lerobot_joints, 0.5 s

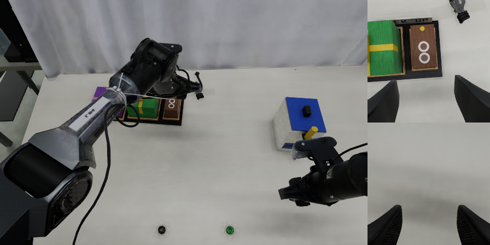R joints 12 81 -46 0 51 2, 255 -242 127, 16 3 -99, 18 -98 0, 53. L joints -27 130 -121 11 64 -28, 500 78 160, 41 -1 -91, -4 -100 -1, 50. Camera 75 18 655, 56 3 -83, 5 -100 0
{"right_j1.pos": 12.2, "right_j2.pos": 80.9, "right_j3.pos": -46.4, "right_j4.pos": -0.2, "right_j5.pos": 50.7, "right_j6.pos": 2.1, "right_grip.pos": 53, "left_j1.pos": -27.2, "left_j2.pos": 130.2, "left_j3.pos": -120.9, "left_j4.pos": 10.7, "left_j5.pos": 64.2, "left_j6.pos": -28.3, "left_grip.pos": 51}

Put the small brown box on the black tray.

{"right_j1.pos": 12.2, "right_j2.pos": 80.9, "right_j3.pos": -46.4, "right_j4.pos": -0.2, "right_j5.pos": 50.7, "right_j6.pos": 2.1, "right_grip.pos": 54, "left_j1.pos": -27.2, "left_j2.pos": 130.1, "left_j3.pos": -120.4, "left_j4.pos": 10.7, "left_j5.pos": 63.5, "left_j6.pos": -28.3, "left_grip.pos": 50}
